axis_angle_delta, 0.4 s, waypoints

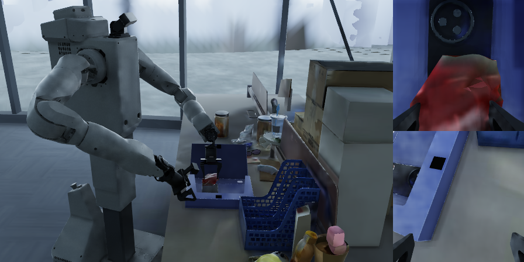R 532 -207 145, 42 56 -72, 58 -77 -26, 89. L 521 79 71, 12 -35 -93, -93 -36 1, 62. Base. Head 19 55. Camera 1028 -1392 884, -35 87 -34, 93 37 0

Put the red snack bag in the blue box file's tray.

right position: 0.0 0.0 0.1; rotation: 0.26 -0.96 -0.05 0.8
left position: 0.5 -1.3 -2.2; rotation: 0.25 -0.97 0.09 1.4; gripper: 5.8
